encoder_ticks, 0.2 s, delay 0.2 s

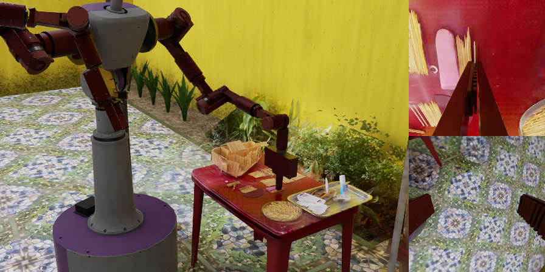R joints 67 37 -40 -116 93 64 18, 509 -404 477, 48 1 -88, 56 -77 29, 92. L joints 28 89 -58 -44 -23 84 -87, 644 342 25, 0 0 -100, 91 -41 0, 0. Base. Camera 1403 -1231 881, -55 76 -34, 81 59 0
2813,2465,1596,733,3106,2778,2250,92,2364,3061,1385,1552,1787,3007,1063,0,0,0,2048

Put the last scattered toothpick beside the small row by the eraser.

2813,2465,1596,733,3106,2778,2250,92,2362,3061,1386,1560,1788,3003,1064,0,0,0,2048
